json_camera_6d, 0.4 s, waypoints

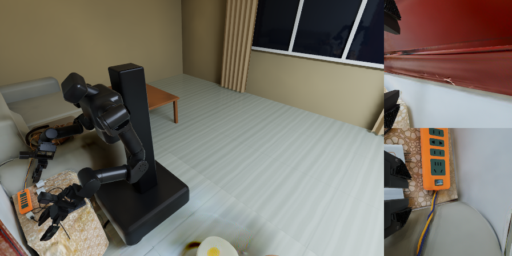R -1049 347 1357, -46 87 17, -59 -45 67, 17. L -725 502 960, -65 75 -11, -60 -42 68, 82. Camera 1065, 0 -86 -52
{"right": {"position": [-1.049, 0.347, 1.357], "rotation": [-0.657, -0.210, -0.724, -0.595, -0.447, 0.668], "gripper": 0.017}, "left": {"position": [-0.725, 0.502, 0.960], "rotation": [-0.469, -0.509, -0.722, -0.600, -0.416, 0.683], "gripper": 0.082}}

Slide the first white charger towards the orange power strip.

{"right": {"position": [-1.017, 0.335, 1.390], "rotation": [-0.633, -0.268, -0.726, -0.572, -0.470, 0.672], "gripper": 0.018}, "left": {"position": [-0.725, 0.502, 0.960], "rotation": [-0.469, -0.509, -0.722, -0.600, -0.416, 0.683], "gripper": 0.082}}
